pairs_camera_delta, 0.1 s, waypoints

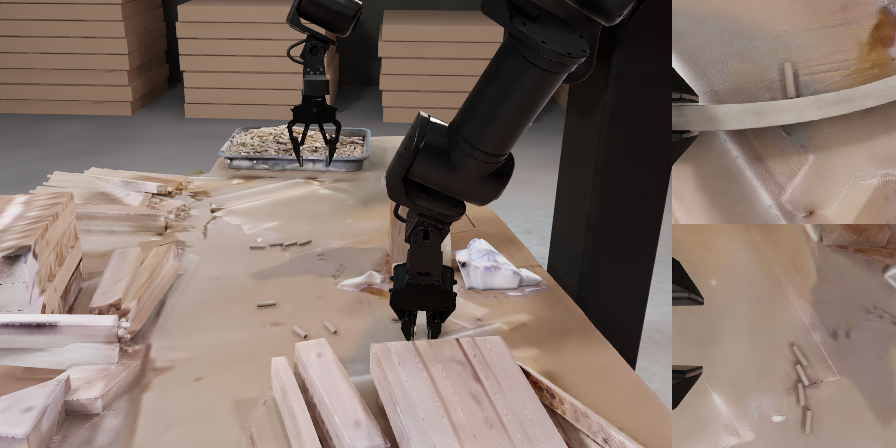R -44 -126 1483, 0 98 19, -100 2 -6, 45. L 122 161 1060, 3 81 59, 99 5 -12, 19. Camera 580, 0 -93 -38

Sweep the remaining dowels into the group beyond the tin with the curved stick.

R: position x=+0 y=+0 z=+0 rotation rx=+0.1 ry=+0.0 rz=+0.0 grip=+1 | L: position x=-74 y=+1 z=-1 rotation rx=-0.4 ry=-5.8 rz=-2.4 grip=-19
